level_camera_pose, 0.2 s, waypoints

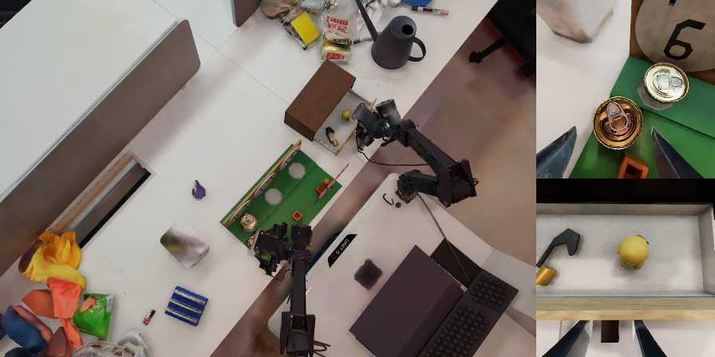R 325 1456 536, -41 87 29, 59 1 81, 38. L -22 1448 133, -68 70 23, 32 0 95, 75. Camera 1498, 0 97 24, 100 0 0
R581864384459587529559501581038 L495862283432570523532500595075

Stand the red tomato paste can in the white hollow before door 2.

R581864384460587529559500581040 L494864285434571525534499594075
